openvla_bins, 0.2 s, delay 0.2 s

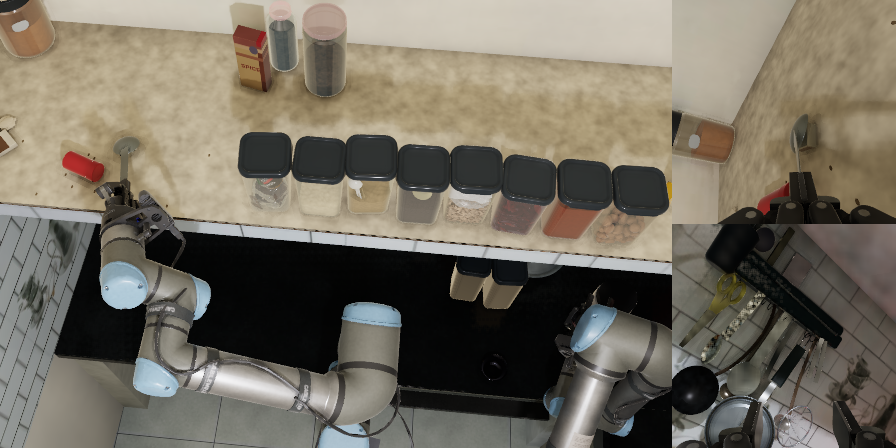R 688 197 1901, 38 -90 21, 71 13 -70, 50. L -423 -76 1459, -20 -60 77, 48 63 61, 2. Camera 2228, 0 -46 -89

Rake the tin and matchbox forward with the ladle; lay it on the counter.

128 128 128 128 128 128 147 141 145 120 129 126 124 0
